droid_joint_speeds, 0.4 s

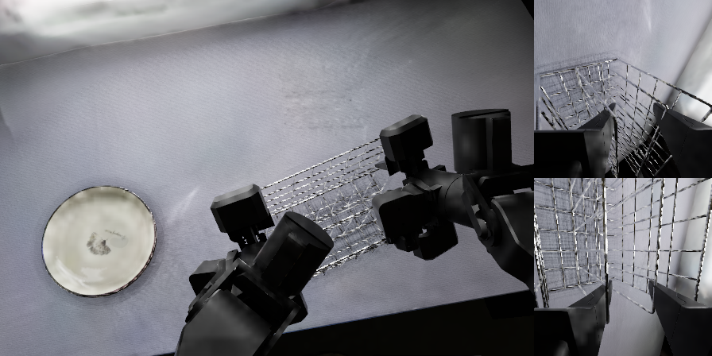R joints -5 76 54 -35 -18 -103, 335 -228 129, 54 26 -80, 80 15 58, 37. L joints -52 94 68 -31 -21 -142, 301 -36 125, 59 -18 -78, 80 16 57, 39. Camera 150 -4 757, 34 -8 -94, -24 -97 0

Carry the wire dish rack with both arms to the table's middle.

[0.05, 0.09, 0.07, 0.04, 0.02, 0.10, 1.00, 0.09, 0.02, 0.03, 0.02, 0.06, 0.11, 1.00]
